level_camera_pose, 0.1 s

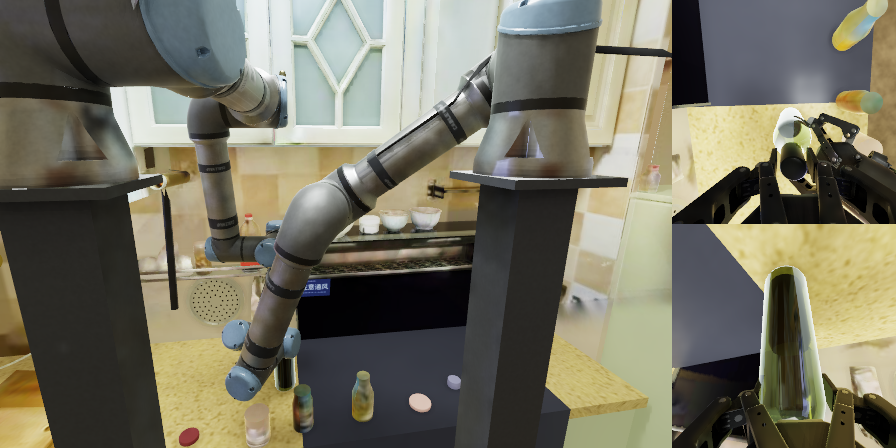R -182 651 987, 25 58 77, -95 1 30, 68. L -179 552 988, 0 100 1, 14 1 -99, 39. Camera 815, 0 23 97, 100 0 0
R455663497525558577405501530068 L455638497500600501514501401039

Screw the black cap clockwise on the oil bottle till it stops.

R455663497525558577405501530029 L455638497500600501514501401040
